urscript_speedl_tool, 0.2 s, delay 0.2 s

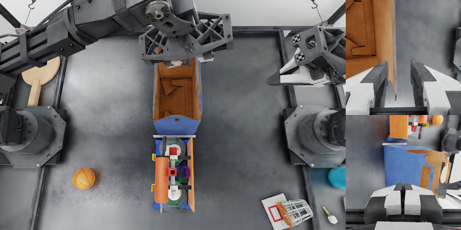R 189 352 172, -58 81 0, -81 -58 -3, 0. L 45 367 229, 31 93 19, 95 -32 1, 25. Camera 688, -1 96 29, 100 1 0

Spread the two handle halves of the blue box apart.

speedl(in_tool([-0.017, 0.079, 0.073, 0.15, -0.05, 0.01]), a=5) # right
rq_move(255) # right
speedl(in_tool([0.029, -0.048, -0.002, -0.05, -0.09, 0.05]), a=5) # left
rq_move(211) # left
